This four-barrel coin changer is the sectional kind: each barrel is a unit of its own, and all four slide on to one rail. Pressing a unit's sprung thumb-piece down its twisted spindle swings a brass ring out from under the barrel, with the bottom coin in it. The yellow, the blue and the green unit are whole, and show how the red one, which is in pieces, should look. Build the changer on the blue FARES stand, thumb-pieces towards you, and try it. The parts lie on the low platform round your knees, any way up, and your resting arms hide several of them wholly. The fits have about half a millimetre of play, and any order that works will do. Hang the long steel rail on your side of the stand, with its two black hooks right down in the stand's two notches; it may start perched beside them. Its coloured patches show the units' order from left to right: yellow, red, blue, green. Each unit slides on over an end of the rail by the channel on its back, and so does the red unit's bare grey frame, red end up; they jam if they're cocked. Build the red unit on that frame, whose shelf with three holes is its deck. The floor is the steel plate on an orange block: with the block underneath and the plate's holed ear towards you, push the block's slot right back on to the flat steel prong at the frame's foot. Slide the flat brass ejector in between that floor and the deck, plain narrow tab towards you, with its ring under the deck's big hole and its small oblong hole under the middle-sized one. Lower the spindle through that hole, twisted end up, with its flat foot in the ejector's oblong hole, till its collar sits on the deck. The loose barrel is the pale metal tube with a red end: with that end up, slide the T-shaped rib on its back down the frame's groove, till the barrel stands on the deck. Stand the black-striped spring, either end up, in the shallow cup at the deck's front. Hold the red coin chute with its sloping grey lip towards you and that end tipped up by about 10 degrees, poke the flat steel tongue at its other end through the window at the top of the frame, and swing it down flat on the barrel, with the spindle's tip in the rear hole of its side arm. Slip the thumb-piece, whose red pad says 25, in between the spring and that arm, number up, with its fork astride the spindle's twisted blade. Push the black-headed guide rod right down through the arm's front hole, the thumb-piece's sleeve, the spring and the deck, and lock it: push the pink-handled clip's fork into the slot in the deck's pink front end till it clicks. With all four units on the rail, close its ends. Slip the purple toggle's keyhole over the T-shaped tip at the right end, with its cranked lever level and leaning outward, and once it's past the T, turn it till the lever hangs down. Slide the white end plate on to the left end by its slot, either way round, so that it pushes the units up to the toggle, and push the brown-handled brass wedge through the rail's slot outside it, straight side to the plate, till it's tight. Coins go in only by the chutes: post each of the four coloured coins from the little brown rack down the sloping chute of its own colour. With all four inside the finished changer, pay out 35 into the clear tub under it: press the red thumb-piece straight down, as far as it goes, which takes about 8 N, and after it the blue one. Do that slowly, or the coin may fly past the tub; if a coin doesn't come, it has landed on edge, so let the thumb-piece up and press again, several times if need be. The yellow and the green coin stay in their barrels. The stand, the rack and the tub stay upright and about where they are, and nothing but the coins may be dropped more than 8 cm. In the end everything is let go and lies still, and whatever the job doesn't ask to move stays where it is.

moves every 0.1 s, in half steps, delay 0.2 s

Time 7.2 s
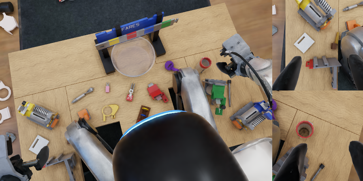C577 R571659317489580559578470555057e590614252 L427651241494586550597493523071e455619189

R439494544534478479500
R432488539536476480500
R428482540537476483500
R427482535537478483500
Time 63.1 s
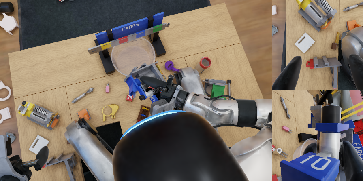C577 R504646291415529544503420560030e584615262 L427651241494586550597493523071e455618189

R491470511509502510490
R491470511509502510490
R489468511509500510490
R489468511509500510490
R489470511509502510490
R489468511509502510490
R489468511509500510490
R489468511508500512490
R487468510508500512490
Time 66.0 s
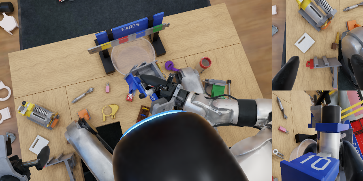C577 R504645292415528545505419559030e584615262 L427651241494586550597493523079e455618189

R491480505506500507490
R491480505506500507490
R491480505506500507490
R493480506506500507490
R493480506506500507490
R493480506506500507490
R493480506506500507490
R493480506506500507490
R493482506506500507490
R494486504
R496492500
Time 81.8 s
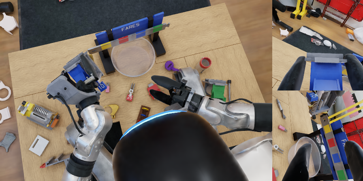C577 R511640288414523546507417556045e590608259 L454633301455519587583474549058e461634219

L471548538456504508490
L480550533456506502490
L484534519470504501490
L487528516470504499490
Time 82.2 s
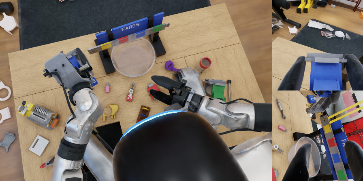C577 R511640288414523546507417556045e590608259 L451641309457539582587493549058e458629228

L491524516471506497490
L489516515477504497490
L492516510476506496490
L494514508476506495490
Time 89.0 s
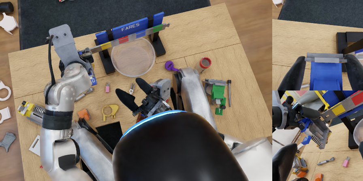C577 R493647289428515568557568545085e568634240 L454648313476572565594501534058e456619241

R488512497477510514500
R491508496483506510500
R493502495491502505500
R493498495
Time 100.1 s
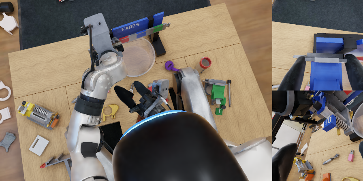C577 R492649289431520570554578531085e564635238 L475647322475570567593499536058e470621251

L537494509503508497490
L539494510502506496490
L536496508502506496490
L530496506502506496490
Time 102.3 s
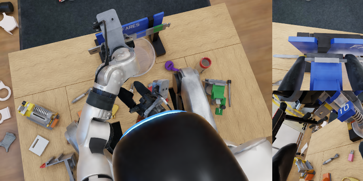C577 R492649289431520570554578531085e564635238 L483647324475570567593499536058e475619254

L522494505503506497490
L520492504503506497490
L520492504503506497490
L520494504503506497490
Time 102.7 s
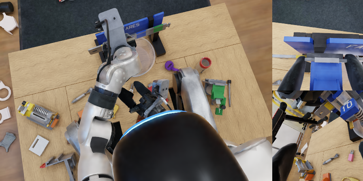C577 R492649289431520570554578531085e564635238 L483647325475570567594499535058e476619254

L520492504503506497490
L520494504503506497490
L514496502503504499490
L510498502
L504498502501502498490
L502500501500500500490
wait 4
L503500499500500500514
L502500501500500500512
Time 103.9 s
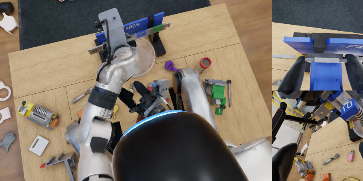C577 R492649289431520570554578531085e564635238 L483648325475570567594499535058e476619254

L502500501500500500509
L495504496
L495506496
L495506496
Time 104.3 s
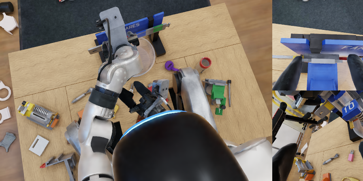C577 R492649289431520570554578531085e565635238 L484647325477569568594498535068e476619254

L495506496
L495506496
L495506496
L495506496
L495506496
L497506497
L499506497
L497506497
L497506497
L497506497
L499506497
L499506497
L497506497
L497506497
L499506497
L499506497
L497506497
L497506497
L499506497
L499506497
L497506497
R528504511500508496496 L502490484
R555510525499516491500 L508476469500502500500
R574510537499522487500 L515464459
R554504531499516491500 L510474471
R556500527499516491500 L503480486506506492500
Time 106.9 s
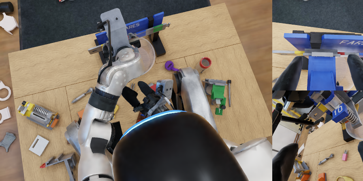C577 R500651292438524574561575527081e568634237 L486642321477569569594497534068e475621253

R567502527500518489500 L496488494510508487500
R581502533502522486500 L497486497514510482500
R558498526502516490500 L503490499510508487500
R559494524502516490500 L500488500512510487500
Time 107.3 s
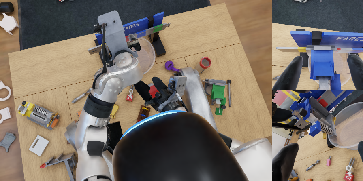C577 R509652296446528579568571521081e572632237 L486639320484567573595490530068e472622251

R570492524502518486500 L494488500514510486500
R586492527503522482500 L492486499517512485500
R559490520505516489500 L496490498511510489500
R560486518505514489500 L493486497513510490500
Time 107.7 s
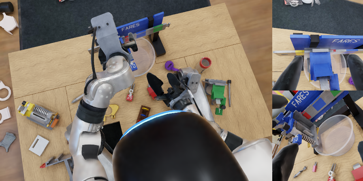C577 R522652300457532585576563514081e578629236 L486637320495561579595479522068e468623247

R572480521506516485500 L487482495515510489500
R586476522506520481500 L482480491520512489500
R560480518505516487500 L490484494515508491500
R561474514506514485500 L465486490517502496500
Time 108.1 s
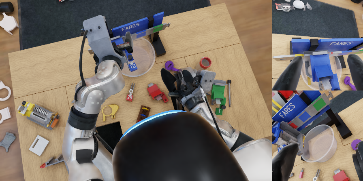C577 R532650302467534588582557509081e582625235 L484634319503554584595472514068e464624244

R571470512506514481500 L440488484520498499500
R583466513508516475500e531462482 L422488479523496501500
R574476509504514476500e525466482 L423488477523492503500
R568486502499512471500 L421492476519488508500
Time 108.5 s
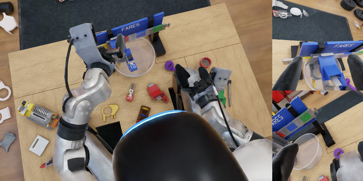C577 R543646303477535591588547504081e587620233 L476633316505545589595470510068e459626237

R564492498497508471500 L419494476515486511500
R557510489492508473500 L419496471514486514500
R551528482487506473500 L416498468513486516500
R543534479485504474500 L419498467510486517500
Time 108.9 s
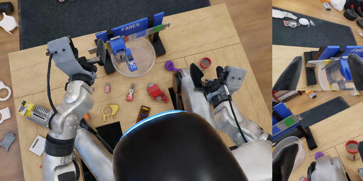C577 R553646302488541591595533498081e591615231 L463632312497537593595473514068e454626227

R545540475483504473500 L420494463508488523500
R544544471481504473500 L420492457506488526500
R543546468481502473500 L422492457506490528500
R548548461479502472500 L428488455505492530500
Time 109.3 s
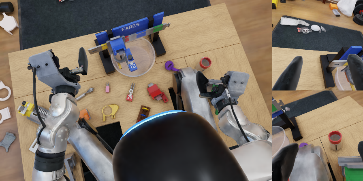C577 R560654296497553585598518493081e592611229 L448633304486532594597486519068e451624217

R555550455475502470500 L428486449503492534500
R547540463480502475500 L442486457503494529500
R529522482489502485500 L449480460502498533500
R518508494497502492500 L452480459499500534500
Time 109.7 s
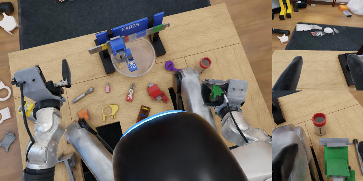C577 R566661290504562578600505491081e593610228 L439632297479529593598500522068e448620209

R513502499499500493500 L459484464497498529500
R512500498 L467482469498500527500
R512500498 L472484469496502526500
R511498500 L472486469493502527500
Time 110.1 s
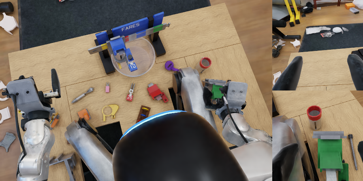C577 R567662289505564577600502491081e593609228 L433630291476527593596518520068e447615203

R511500500 L477486478495502522500
R511500500 L480486481496502520500
R511500500 L482490482497500518500
R511498500 L482490482494502519500
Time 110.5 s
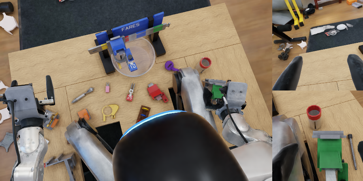C577 R567662289506564577600502491081e593609228 L431629287475527593594529517068e446611199

R511498500 L483490482494502519500
R510498502 L483490482494502519500
R510498502 L486490486496500516500
R510498502 L487492490498500510500
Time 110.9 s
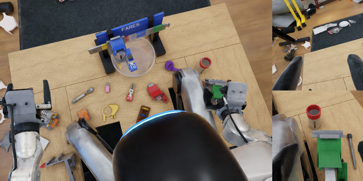C577 R567662289506564577600502491081e593609228 L429628284475527593592537514068e446609197

R508498501 L490494494498500506500
R508498501 L489496495
R508498501 L487500495498496506500
R508498501 L487502495498496506500
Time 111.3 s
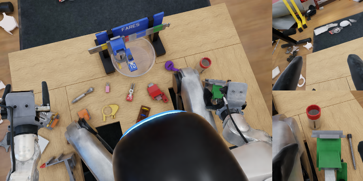C577 R567662289506564577600501491081e593609228 L430627284476527593591538513068e446608197

R508498501 L487502495498496506500
R507498503 L490502494
R506500502 L489500495
L489500495
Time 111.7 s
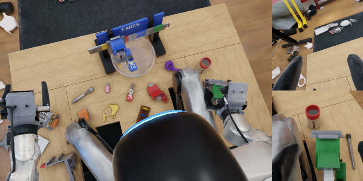C577 R568662289506564577600501491081e593609228 L429627284475527593591539513068e446608197

L490500494
L490502494
L490500494
L489500495
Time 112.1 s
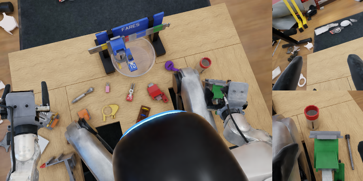C577 R568662289507564577600500491081e593609228 L429627284475527593591539513068e446608197

L489500495
L489500495
L489500495
L489500495
L489500495
L489500495
L489500495
L491500496
L494500498
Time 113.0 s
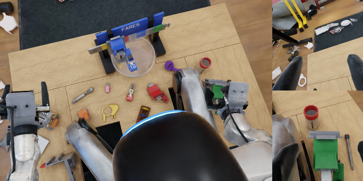C577 R568662289507564577600500491081e593609228 L429627284474527593591540513068e446607196

L496502498
L496502498
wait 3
R501510509504500500500
R503518519507500499500
R502522520507500499500
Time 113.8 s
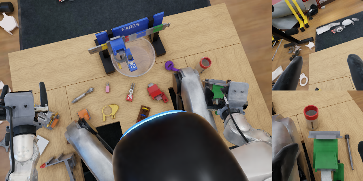C577 R568663290507562578600500491081e593610228 L428627284474527593590541514068e446607196

R502516512
R501514509
R498512510
R499512513502500501500
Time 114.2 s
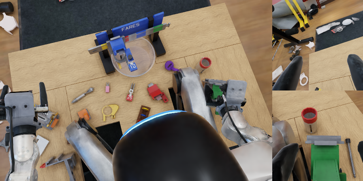C577 R569665293508560579600499491081e592612229 L428627283474527593590541514068e446607196

R500510506
R500510506
R498510510
R497510512
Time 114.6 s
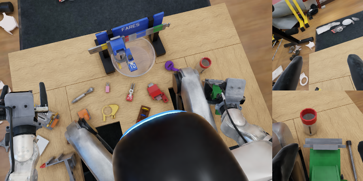C577 R570667294508560580600499491081e591614230 L428627283473527593590541514068e446607196

R498510506
R498508499
R496504498
R494502498
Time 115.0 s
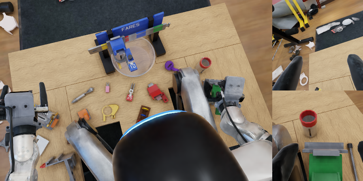C577 R570667296508559580600499491081e591615231 L428627283473527593590541514068e446607196

R494502498
R494502498
R494502498
R494502498
R496502500
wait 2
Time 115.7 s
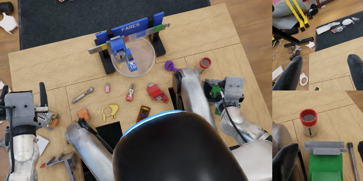C577 R569668296508559580600499491081e591615231 L428627283473527593590541514068e446607196

hold
R498502499
R496502498
R498502499501500498460
R500502500501500498460
R500502500498500499460
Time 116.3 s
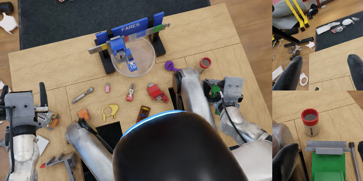C577 R569668296507560580600500491068e591615231 L428627283473527593590541514068e446607196

R502500501499500497460
R502500501501500498460
R502500501501500498460
hold
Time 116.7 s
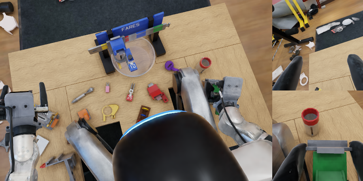C577 R568668296508560580600500491058e591614231 L428627283473527593590541514068e446607196

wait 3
R503474499
R503446499
R499422502
R490408513507500505490
R491436511504500506490
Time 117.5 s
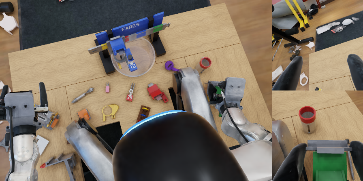C577 R570661294509561578600497491058e593610231 L428627283473527593590541514068e446607196

R492466510504500506490
R494484508505500504490
R497488507
R497488507
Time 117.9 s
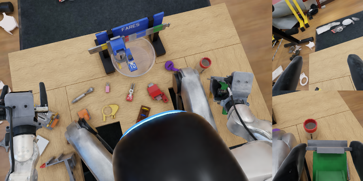C577 R569656295508562578600498491058e595606232 L428627283473527593590541514068e446607196

R497488507
R497490507
R497490507
R499490508
R499490508
R499490508
R499490508
R499490508
R498490506
R498492506
R497494503
R499496502
